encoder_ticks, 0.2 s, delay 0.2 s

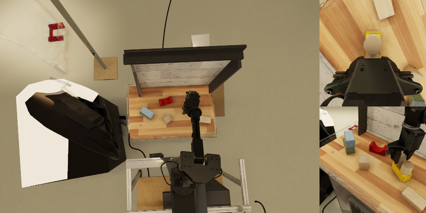R joints -9 15 23 1 52 110, 308 -44 56, 0 0 -100, -87 50 0, 28. Camera 172 86 910, 16 -1 -99, -5 -100 0
1951,2216,2315,2062,2636,3302,28

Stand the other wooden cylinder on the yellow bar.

1948,2218,2318,2065,2633,3302,20
